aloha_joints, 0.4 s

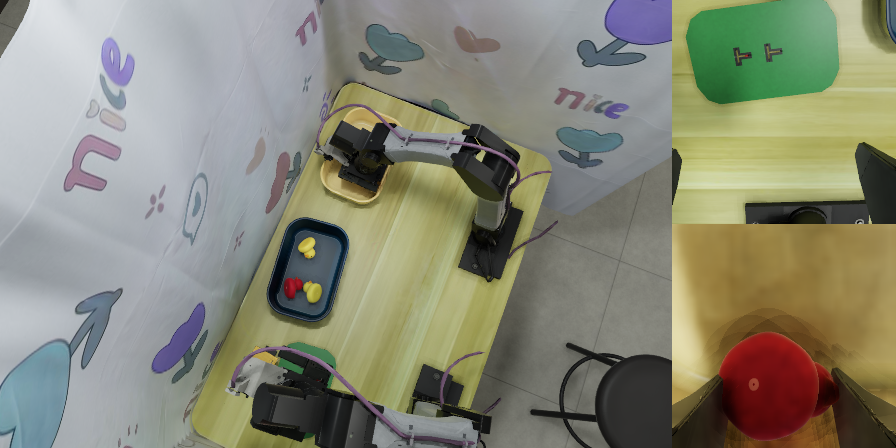R joints -4 104 66 -42 -1 -4, 318 -253 24, 16 1 -99, 0 -100 -1, 49. L joints 11 86 111 -86 5 10, 282 274 313, 49 1 -87, -1 -100 -1, 87. Camera 234 183 1348, 9 -22 -97, -93 -38 0
[0.186, 1.496, 1.940, -1.503, 0.084, 0.172, 1.00, -0.076, 1.817, 1.146, -0.735, -0.017, -0.074, 0.57]

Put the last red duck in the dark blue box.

[0.186, 1.496, 1.940, -1.503, 0.084, 0.172, 1.00, -0.049, 1.836, 1.507, -1.057, -0.011, -0.061, 0.38]
